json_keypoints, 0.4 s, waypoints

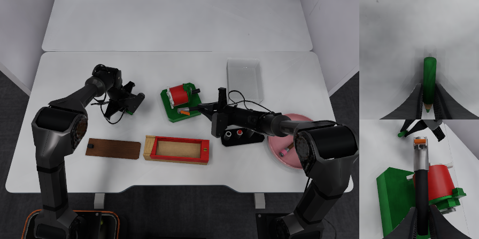R 380 -77 112, 44 80 -41, 69 0 73, 11. L 425 213 14, 0 0 -100, -87 50 0, 10. Camera -4 -4 876, 41 0 -91, 0 -100 0
{"right": {"points": [327.8, -173.6, 161.4, 369.2, -77.2, 101.1, 390.7, -77.3, 123.8]}, "left": {"points": [424.7, 213.1, 133.5, 411.9, 220.1, 13.5, 438.2, 205.1, 13.6]}}

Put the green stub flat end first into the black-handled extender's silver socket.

{"right": {"points": [276.2, -140.7, 179.1, 295.2, -40.6, 115.0, 314.3, -42.7, 120.4]}, "left": {"points": [299.3, 196.4, 219.1, 339.4, 192.1, 105.5, 356.6, 179.2, 114.5]}}
